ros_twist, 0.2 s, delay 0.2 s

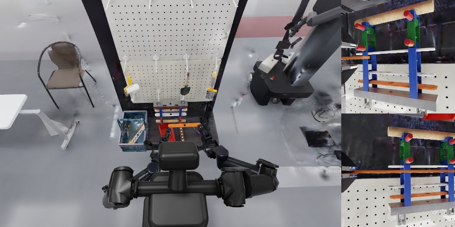R 487 -184 239, 93 37 -1, 1 -1 100, 4. L 457 38 238, 94 -33 -3, 1 -5 100, 25. Camera -156 18 1342, 57 1 -82, 0 -100 -1

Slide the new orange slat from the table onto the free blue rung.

right_twist: {linear: {x: 0.039, y: -0.121, z: 0.015}, angular: {x: 0.02, y: 0.01, z: 0.02}}
right_gripper: {position: 0.000}
left_twist: {linear: {x: -0.008, y: 0.018, z: -0.015}, angular: {x: 0.42, y: 0.08, z: -0.07}}
left_gripper: {position: 0.026}
